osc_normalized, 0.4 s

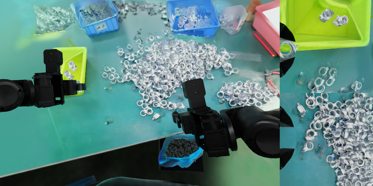R 343 -106 118, 48 12 -87, 25 -97 0, 41. L 462 319 106, 49 2 -87, 4 -100 0, 30. Camera 150 0 698, 43 9 -90, 4 -100 -8

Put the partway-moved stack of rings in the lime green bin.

[0.000, 0.000, 0.000, 0.000, 0.000, 0.000, 0.12, 0.185, 0.318, -0.019, -0.011, -0.010, -0.047, 1.00]
